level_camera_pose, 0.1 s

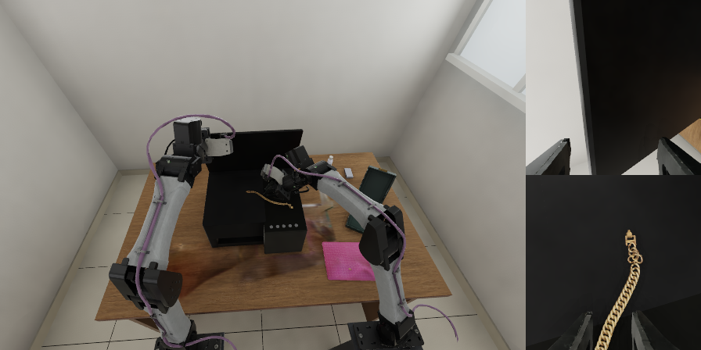R 9 677 520, -75 65 12, 20 5 98, 22. L -198 470 580, -6 39 92, 2 92 -39, 49. Camera 898, -1 74 67, 100 1 0
R502669380425565512520505598022 L451618395494539592502592461049

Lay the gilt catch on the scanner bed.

R511665377429568518528503596022 L451618395494539592502592461048
